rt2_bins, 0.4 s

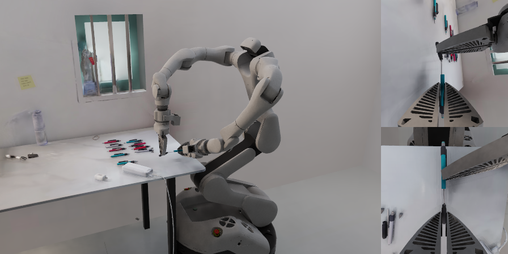R 529 44 49, 3 1 -100, -8 100 0, 9. L 432 47 46, 32 -86 -39, -3 -42 91, 9. Camera 975 1682 810, -32 -88 -34, -94 35 0

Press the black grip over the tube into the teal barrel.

0 128 127 128 128 128 128 255 129 127 128 128 128 128 255
